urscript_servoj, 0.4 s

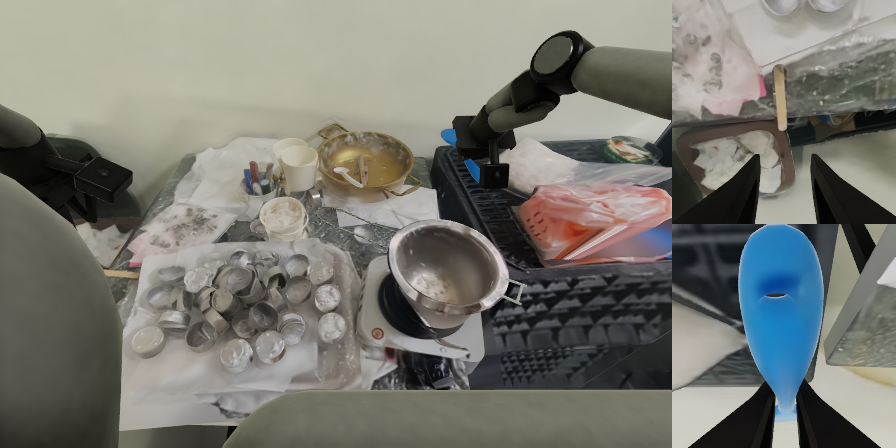R joints -68 38 -59 -71 -76 -49 -29, 634 -202 65, 46 2 -89, -5 100 0, 13. L joints -66 98 -64 -110 0 -7 -73, 381 411 123, 0 0 -100, -99 16 0, 32. Torso joints 280. Base. Camera 64 61 450, 70 0 -72, 0 -100 0
servoj([-1.1853, 0.6589, -1.0374, -1.2343, -1.3338, -0.8525, -0.5090]) # right
rq_move(218) # right
servoj([-1.1586, 1.7051, -1.1156, -1.9243, 0.0046, -0.1207, -1.2821]) # left
rq_move(164) # left
set_torso([0.280])
set_base([0.000, 0.000, 0.0000])

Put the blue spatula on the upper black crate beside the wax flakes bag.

servoj([-1.1437, 0.6528, -1.0467, -1.2322, -1.3754, -0.8152, -0.4868]) # right
rq_move(181) # right
rq_move(163) # left
set_base([0.000, 0.000, 0.0006])
